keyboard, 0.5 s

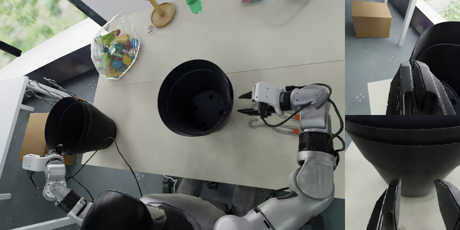R -59 582 183, -93 32 17, 18 1 98, 34. L -772 502 68, -80 38 46, 40 -23 89, 3. Camera 718, -42 87 27, 90 44 0

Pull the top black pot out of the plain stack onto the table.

R> w1 L> a1 f2 l1 z13
